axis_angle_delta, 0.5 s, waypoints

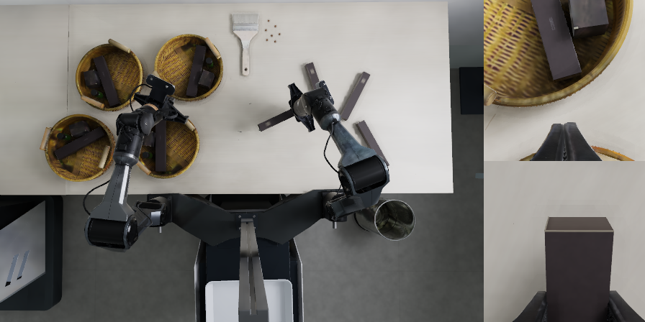R 322 -182 70, 7 6 -100, -91 -39 -9, 27. L 338 221 193, 45 -21 -87, -47 -88 -3, 0. Camera 110 2 1146, 4 1 -100, -3 -100 -1

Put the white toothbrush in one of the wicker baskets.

right position: 7.9 -2.7 2.5; rotation: 0.33 -0.92 0.20 13.5; gripper: 2.4
left position: -0.2 -8.0 -2.0; rotation: 0.03 0.08 -1.00 15.8
